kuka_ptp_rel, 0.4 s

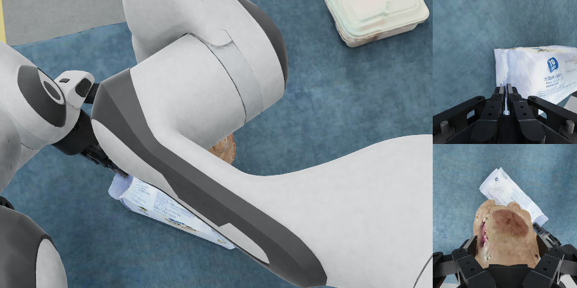R joints -5 -14 34 -129 11 116 149, 410 -1 314, -3 1 -100, -16 99 2, 78. L joints -6 21 2 -128 -34 123 13, 445 122 79, -35 -43 -84, -52 -66 55, 3. Camera 113 26 1003, 34 -8 -94, -24 -97 0

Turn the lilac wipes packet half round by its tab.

R: PTP_REL {A1 0.44, A2 0.23, A3 1.12, A4 -0.57, A5 -0.67, A6 2.07, A7 1.19}
R: GRIP(38.7)
L: PTP_REL {A1 1.05, A2 -2.41, A3 -0.04, A4 -5.77, A5 -10.75, A6 6.81, A7 -4.99}
L: GRIP(0.0)
